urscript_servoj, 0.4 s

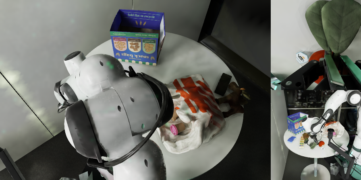R joints 36 15 12 -128 -14 120 165, 321 305 43, -12 -38 -92, 96 -29 0, 15. Camera -52 -1 981, 50 21 -84, 40 -92 0
servoj([0.6241, 0.2615, 0.2151, -2.2291, -0.2501, 2.0889, 2.8772])
rq_move(212)

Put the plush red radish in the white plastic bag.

servoj([0.6301, 0.2284, 0.2119, -2.2209, -0.2416, 2.0554, 2.8450])
rq_move(254)
